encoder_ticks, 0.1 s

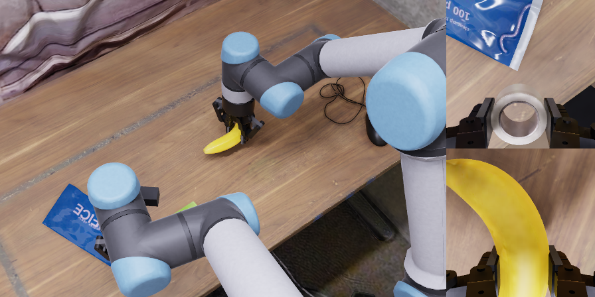R joints -178 -65 107 -132 -90 75, 561 -93 53, -1 0 -100, -96 -29 1, 31. L joints -195 -100 132 -122 -90 25, 380 288 143, 0 0 -100, -65 -76 0, 37. Camera -61 412 1136, 46 -34 -82, -60 -80 0
27,1307,3270,547,1025,2905,31,-170,908,3553,657,1024,2338,37

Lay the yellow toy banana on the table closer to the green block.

133,1301,3293,530,1027,3011,0,-170,908,3553,657,1024,2338,0
